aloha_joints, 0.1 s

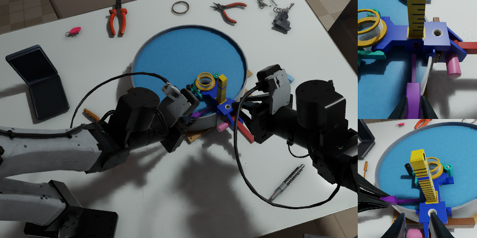R joints 37 72 25 22 -15 10, 263 -44 147, 54 74 -41, 71 -66 -25, 23. L joints -41 76 20 23 5 3, 252 66 84, 58 -60 -55, -72 -69 0, 12. Camera -88 -1 737, 46 12 -88, 13 -99 -7
[-0.710, 1.334, 0.344, 0.404, 0.083, 0.057, 0.12, 0.653, 1.252, 0.436, 0.387, -0.261, 0.167, 0.23]

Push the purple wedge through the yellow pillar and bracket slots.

[-0.716, 1.347, 0.350, 0.418, 0.084, 0.055, 0.00, 0.653, 1.252, 0.436, 0.387, -0.261, 0.167, 0.23]
